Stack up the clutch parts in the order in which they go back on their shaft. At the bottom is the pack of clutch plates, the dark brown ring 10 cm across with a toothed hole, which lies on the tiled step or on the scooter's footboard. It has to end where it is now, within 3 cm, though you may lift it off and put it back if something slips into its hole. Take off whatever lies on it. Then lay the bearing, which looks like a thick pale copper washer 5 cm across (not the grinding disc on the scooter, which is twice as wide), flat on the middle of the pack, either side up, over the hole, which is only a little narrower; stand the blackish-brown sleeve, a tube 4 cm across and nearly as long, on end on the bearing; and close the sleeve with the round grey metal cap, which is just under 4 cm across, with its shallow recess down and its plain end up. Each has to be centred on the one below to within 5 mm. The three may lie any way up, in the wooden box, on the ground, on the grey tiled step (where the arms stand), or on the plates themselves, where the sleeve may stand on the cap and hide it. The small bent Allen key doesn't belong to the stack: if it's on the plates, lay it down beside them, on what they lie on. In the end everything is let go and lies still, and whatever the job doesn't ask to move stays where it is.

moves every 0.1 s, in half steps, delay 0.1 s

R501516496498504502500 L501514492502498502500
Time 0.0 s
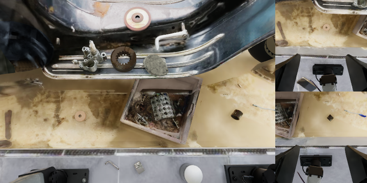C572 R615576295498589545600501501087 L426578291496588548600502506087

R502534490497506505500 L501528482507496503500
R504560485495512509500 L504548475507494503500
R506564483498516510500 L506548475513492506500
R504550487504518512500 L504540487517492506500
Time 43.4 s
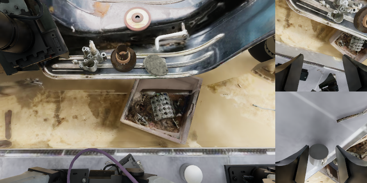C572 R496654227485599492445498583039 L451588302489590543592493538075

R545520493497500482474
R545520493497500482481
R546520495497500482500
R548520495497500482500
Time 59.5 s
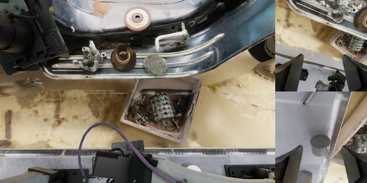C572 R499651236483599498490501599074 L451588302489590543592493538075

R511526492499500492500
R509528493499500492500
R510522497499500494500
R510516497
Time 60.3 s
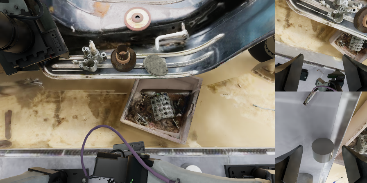C572 R501655235487599497489501599067 L451588302489590543592493538075

R506506499499502496460
R506504499497502496463
R506504497498500498464
R506504497500500498464
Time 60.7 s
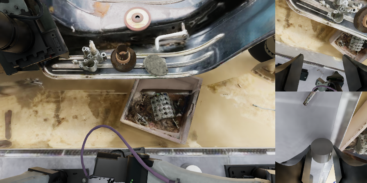C572 R501655235487599497489501599037 L451588302489590543592493538075

R504488499
R504472499
R500438502500502502490
R495402505501502506490
R486384530505506519490
R480376556507512533490
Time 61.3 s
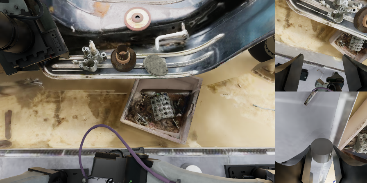C572 R499652235486599497489501599037 L451588302489590543592493538075

R479384574512514543490
R478400594515518546490
R482432580514514536490
R475442579514512540490
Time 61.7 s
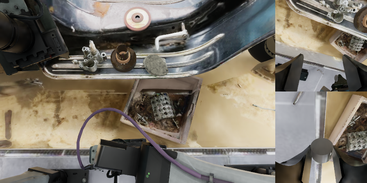C572 R498639244471596502497497600037 L451588302489590543592493538075

R472440581517512544490
R475436573516510542490
R468420582518510550490
R465412588521510556490
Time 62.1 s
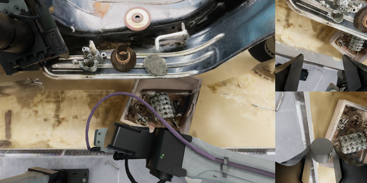C572 R497638254460591508505494600037 L451588302489590543592493538075

R471420575517508548490
R468414582518508552490
R464408584519506556490
R472416567515504548490
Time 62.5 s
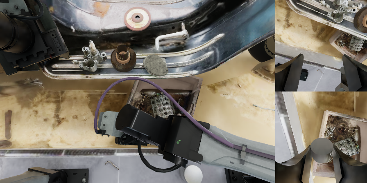C572 R496633264447583516514489598037 L451588302489590543592493538075

R468404572518504552490
R465396576519504558490
R469402565518502552490
R469396575521504556490
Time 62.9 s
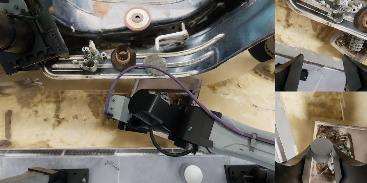C572 R496629274436573523522488597037 L451588302489590543592493538075

R466390580523506557490
R468392570520504554490
R465388578521508556490
R462386583521508558490
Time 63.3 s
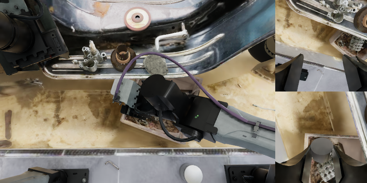C572 R494625285427561530529487595037 L451588302489590543592493538075

R465394574520508554490
R466394584521512556490
R463394591521514558490
R466390598521516561490
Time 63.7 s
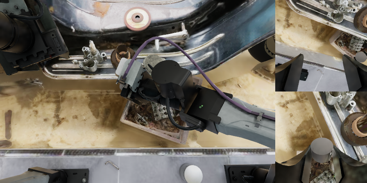C572 R491615296419543540538487592037 L451588302489590543592493538075

R469380604522516565490
R475360605527516569490
R477364578525510559490
R481356576527510561490
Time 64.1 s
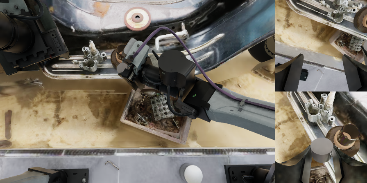C572 R490611309417526549549491587037 L451588302489590543592493538075

R489362574527512561490
R496368583530514564490
R510402577527514561490
R516426566526514555490
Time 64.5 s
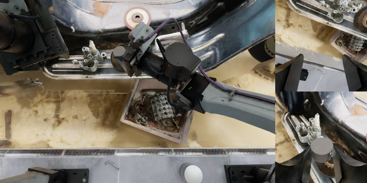C572 R488604318417506555555496583037 L451588302489590543592493538075

R513430545523510545490
R512440528520508535490
R513446516516506528490
R514460514515506522490
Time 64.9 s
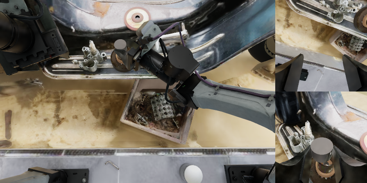C572 R489605323419494558558500582037 L451588302489590543592493538075

R516472514513506518490
R518482513510504515490
R516484514508504513490
R516482514508504513490
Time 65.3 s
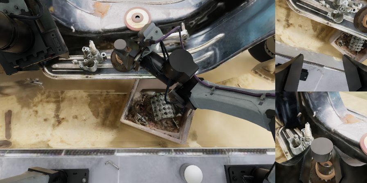C572 R489605323419489558558501581037 L451588302489590543592493538075

R516476512510504513490
R516472512510504513490
R512466510512504510490
R505460507512502510490
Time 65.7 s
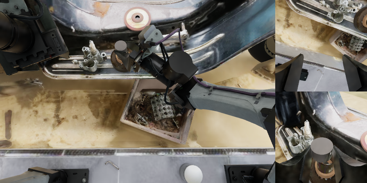C572 R489607324419489558558501581037 L451588302489590543592493538075

R503460508513502508490
R505460507513502508490
R505460507511502508490
R505460507512502510490
R503460508512502510490
R505460507512502510490
R505460507513502508490
R505460507513502508490
R503460508512502510490
R503460508512502510490
R505460507512502510490
R505460507513502508490
R505460507513502508490
R505460507511502508490
R505460507512502510490
R505460507512502510490
R505460507512502510490
R505460507513502508490
R505460507513502508490
R503462508511502508490
R503462508511502508490
R503462508511502508490
R503462508511502508490
R503462508511502508490
R503466508511502508490
R503470508509502507490
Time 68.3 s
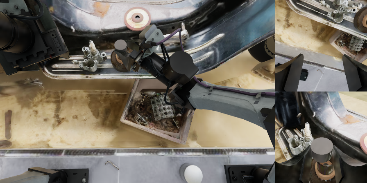C572 R489605324419487558558501581037 L451588302489590543592493538075

R503476506507502505490
R503484506
R503486508
R503486508
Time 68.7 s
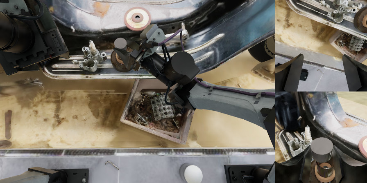C572 R489603323420484557558500581037 L451588302489590543592493538075

R503488508
R503488506
R506492515
R510496523502504500490
R508504527
R508512525500506498490
R505512518
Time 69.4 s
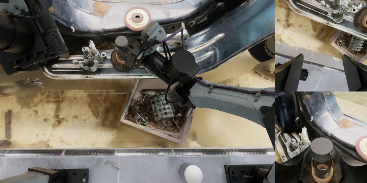C572 R490604326421483558559500581037 L451588302489590543592493538075

R502512512
R501510510500502498490
R501506510
R501504510
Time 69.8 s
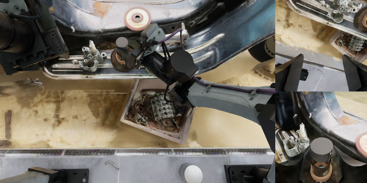C572 R490606326421485559560500580037 L451588302489590543592493538075

R501500510
R501504504
R498506500500500498490
R498506498
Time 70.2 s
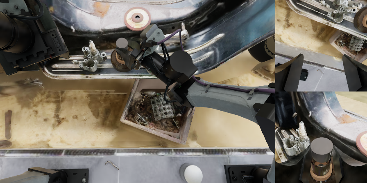C572 R490607326420486559560500580037 L451588302489590543592493538075

R498504498
R498504498
R498504500
R498504500
R500504500
R498504500
R498504500
R498504498
R498504498
R498504500
R498504500
R500504500
R498504500
R498504500
R498504498
R498504498
R498504500
hold
R498504500
R498504498
R498504498
hold
R500504502
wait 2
R498508498496500501490
R496514499490498503490
R496516499490498503490
R498516500488498504490
R498510498490498503490
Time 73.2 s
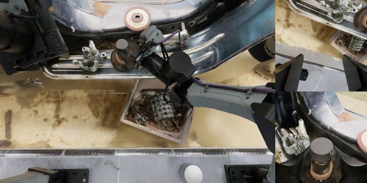C572 R490609326420487559560500580037 L451588302489590543592493538075

R498506498492500503490
R497504496494500503490
R498504498
R500506500
R500504502
R500504502
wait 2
R500502500496500503526
R500502500496500503526
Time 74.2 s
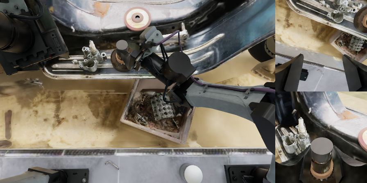C572 R490610326420487559559501580038 L451588302489590543592493538075

R500502500496500501523
hold
hold
hold
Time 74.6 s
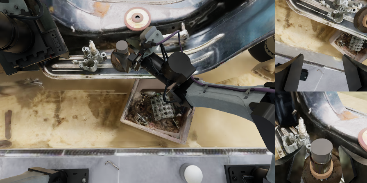C572 R490610326420487559559501580062 L451588302489590543592493538075

hold
R509498493
R518494485
R536484472
R552472458
R545452463
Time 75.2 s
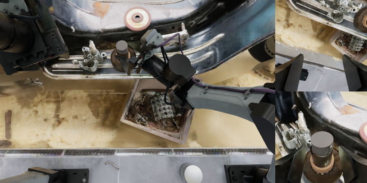C572 R491613325420490559559503580062 L451588302489590543592493538075

R542428467505500509500
R540434472507500509500
R544450469505500505500
R535456479505500505500
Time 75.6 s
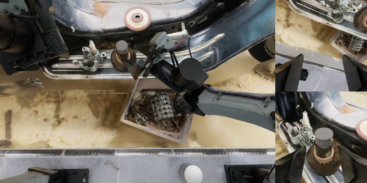C572 R497609320420491559559503580062 L451588302489590543592493538075

R532456481505500505500
R532458483505500505500
R532460481505500505500
R532458483505500505500
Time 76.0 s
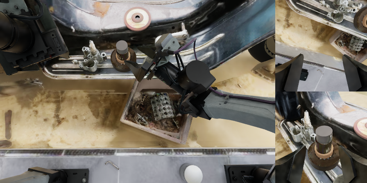C572 R499608318420491560560503580062 L451588302489590543592493538075

R528458486505498505500
R528460484505498505500
R528462484505498505500
R526466482
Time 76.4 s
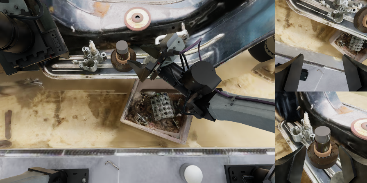C572 R502606317421490560560503580062 L451588302489590543592493538075

R520466485505498505500
R516468487505498505500
R516468487505498505500
R516470487505498503500
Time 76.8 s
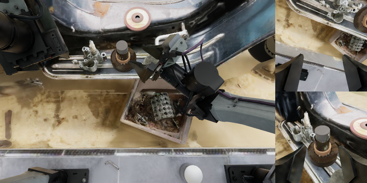C572 R503605316421490560560503580062 L451588302489590543592493538075

R516470487
R514468488505498503500
R515470490
R515472490
R515474490
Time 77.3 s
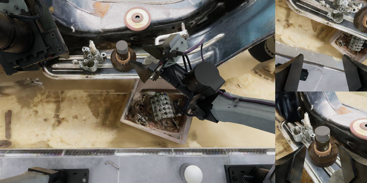C572 R503605316421490560560503580062 L451588302489590543592493538075

R515474490
R515474490
R515474490
R515474490
R511476490
R505484493
R501498494
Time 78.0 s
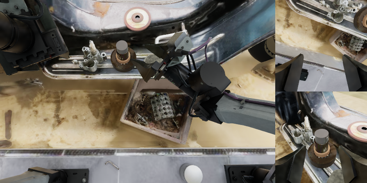C572 R505601315421488560561503580062 L451588302489590543592493538075

R499506496
R499506496
R499506496
R499506496
R499506496
R499506496
R499506496
R499504496
hold
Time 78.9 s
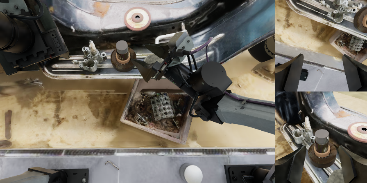C572 R505601315421488560560503580062 L451588302489590543592493538075

hold
hold
hold
hold
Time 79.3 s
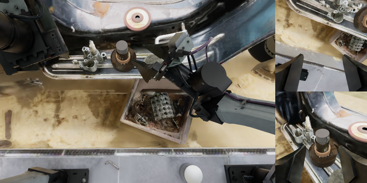C572 R505601315421488559560503580062 L451588302489590543592493538075

hold
hold
hold
hold
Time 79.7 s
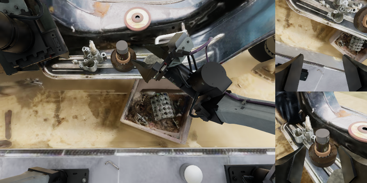C572 R505601315420488559560503580062 L451588302489590543592493538075

hold
hold
hold
hold
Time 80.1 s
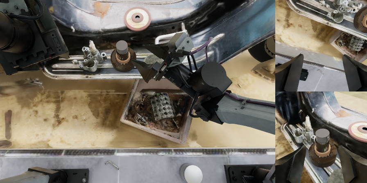C572 R505601315420488559560503580062 L451588302489590543592493538075

done
